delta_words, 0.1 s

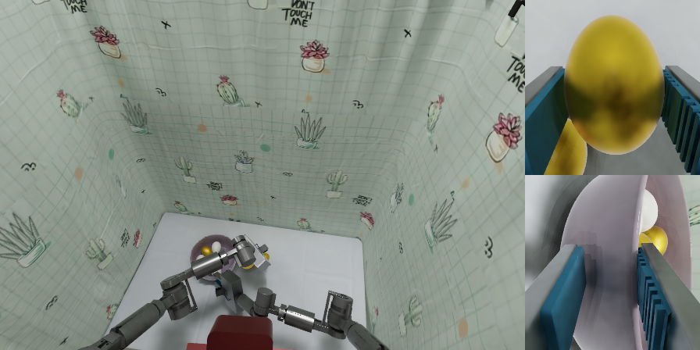R -182 1161 502, -61 46 64, -14 -86 49, 25. L 10 1150 583, 29 93 24, 61 1 -79, 44. Camera 1223, 1 72 69, 100 -1 0

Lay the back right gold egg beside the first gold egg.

R right 0 tipaway 0 close 5 L right 10 down 2 near 4 tipright 1 close 4
